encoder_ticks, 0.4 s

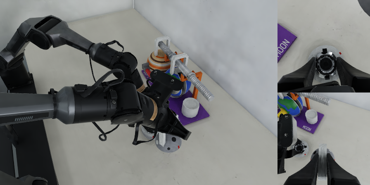R joints -4 76 -52 25 37 -40, 348 -268 212, 60 19 -78, 35 -94 4, 14. L joints -51 140 -118 -7 46 14, 367 -162 60, 21 -40 -89, -86 -50 2, 39. Camera 126 -558 669, 31 64 -71, 89 -45 -1
2004,2908,1452,2334,2465,1590,14,1473,3640,702,1965,2576,2206,39

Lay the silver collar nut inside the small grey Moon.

2004,2908,1452,2334,2465,1590,0,1471,3641,709,1961,2566,2215,0
